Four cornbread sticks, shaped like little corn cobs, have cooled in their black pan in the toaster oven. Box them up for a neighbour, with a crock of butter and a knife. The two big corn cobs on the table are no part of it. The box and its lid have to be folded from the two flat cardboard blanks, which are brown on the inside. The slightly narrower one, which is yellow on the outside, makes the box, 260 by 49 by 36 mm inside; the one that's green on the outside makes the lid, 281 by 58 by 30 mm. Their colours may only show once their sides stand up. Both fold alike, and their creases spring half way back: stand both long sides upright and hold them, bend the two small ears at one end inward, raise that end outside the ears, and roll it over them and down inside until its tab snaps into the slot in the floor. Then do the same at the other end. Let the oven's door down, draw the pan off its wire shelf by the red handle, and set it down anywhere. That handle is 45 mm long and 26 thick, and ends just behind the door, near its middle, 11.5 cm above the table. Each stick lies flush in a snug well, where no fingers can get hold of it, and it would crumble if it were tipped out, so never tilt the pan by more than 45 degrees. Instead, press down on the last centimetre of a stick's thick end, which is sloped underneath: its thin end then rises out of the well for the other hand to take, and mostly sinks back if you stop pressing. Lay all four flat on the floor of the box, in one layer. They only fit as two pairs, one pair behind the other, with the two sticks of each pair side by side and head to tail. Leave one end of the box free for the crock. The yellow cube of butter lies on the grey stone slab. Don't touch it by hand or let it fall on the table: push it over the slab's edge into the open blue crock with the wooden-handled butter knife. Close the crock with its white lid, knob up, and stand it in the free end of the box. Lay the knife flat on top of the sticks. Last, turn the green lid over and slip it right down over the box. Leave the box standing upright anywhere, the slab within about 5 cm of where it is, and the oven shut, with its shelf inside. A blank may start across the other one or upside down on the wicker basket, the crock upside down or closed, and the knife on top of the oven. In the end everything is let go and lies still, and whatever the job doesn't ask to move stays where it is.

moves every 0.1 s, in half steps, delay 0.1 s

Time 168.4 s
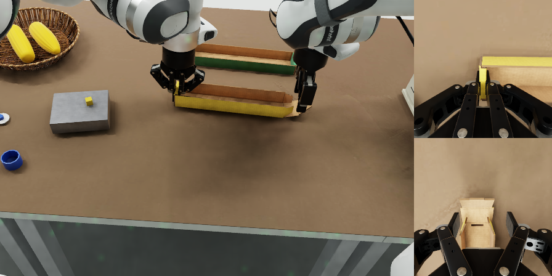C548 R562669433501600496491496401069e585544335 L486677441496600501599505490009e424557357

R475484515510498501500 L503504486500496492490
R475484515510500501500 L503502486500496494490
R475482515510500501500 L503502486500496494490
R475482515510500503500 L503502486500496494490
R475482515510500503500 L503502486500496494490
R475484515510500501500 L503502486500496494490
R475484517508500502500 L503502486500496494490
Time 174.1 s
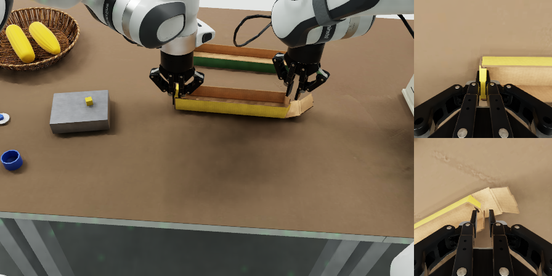C548 R558665435500600501588501453020e586543333 L487678439499600501600501492009e423556356

R545498489504434532494 L500506496
R561500488507468546484 L500506496
R571498484507486554490 L500506496
R573498482509492556491 L500506496
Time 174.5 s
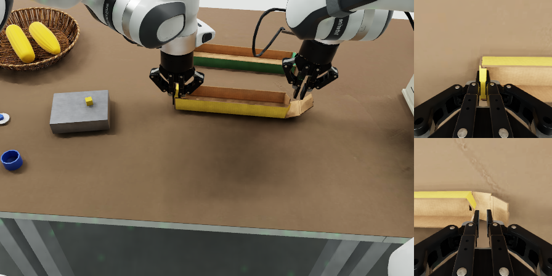C548 R563666435486599500598514487009e588543333 L487678439499600501600501492009e423556356

R567496480511496555500 L500506496
R553514481511496547500 L500506496
R541532480508496538500 L500506496
R521550481505496526496 L500506496
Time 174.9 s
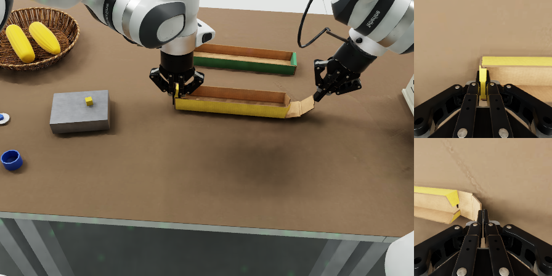C548 R573667434461592504591539489004e592542333 L487678439499600501600501492009e423556356

R509566487503496514514 L500506496
R486558493500496508500 L500506496
R472548500 L500506496
R456524507504498502491 L500506496
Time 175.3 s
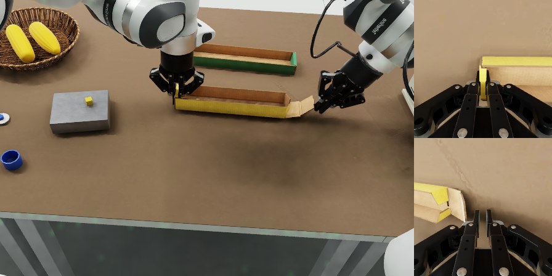C548 R574674432454589503588546490016e592543336 L487678439499600501600501492009e423556356

R447506511504498502486 L500506496
R447492511504500502504 L500506496
R453484511504502502515 L500506496
R463478510504502502529 L500506496
